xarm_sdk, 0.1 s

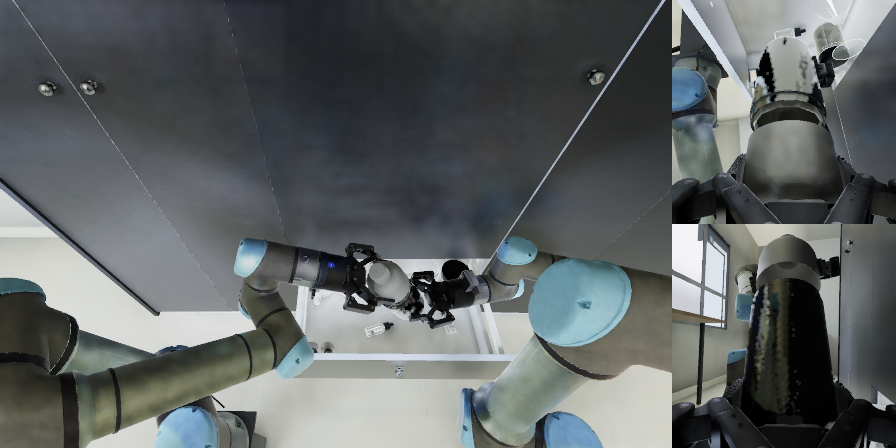R 293 -91 225, -22 97 11, 98 22 2, 83. L 278 -38 361, 2 -94 -35, 99 -4 15, 82. Camera -50 59 977, 62 3 -78, 1 -100 -3
right.set_servo_cartesian([293.2, -90.6, 225.1, 8.0, -83.5, -85.3])
right.set_gripper_position(809)
left.set_servo_cartesian([277.7, -38.3, 360.7, 157.3, 67.8, 66.8])
left.set_gripper_position(798)

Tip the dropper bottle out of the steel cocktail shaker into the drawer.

right.set_servo_cartesian([290.7, -78.2, 250.6, 7.7, -83.5, -85.0])
right.set_gripper_position(421)
left.set_servo_cartesian([276.1, -30.3, 375.5, 157.4, 67.9, 66.9])
left.set_gripper_position(413)
